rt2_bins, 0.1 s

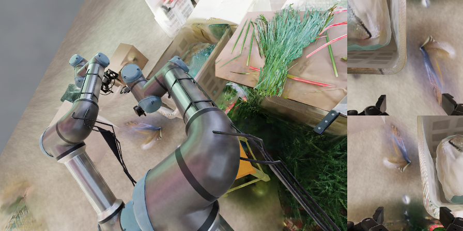R 464 468 516, -5 45 -89, 88 -40 -25, 87. L 641 861 516, 6 12 -99, -91 41 0, 87. Camera 158 -208 1134, 31 61 -73, 24 -79 -56

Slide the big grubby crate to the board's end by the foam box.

1 128 128 128 128 128 128 1 128 128 128 128 128 128 0
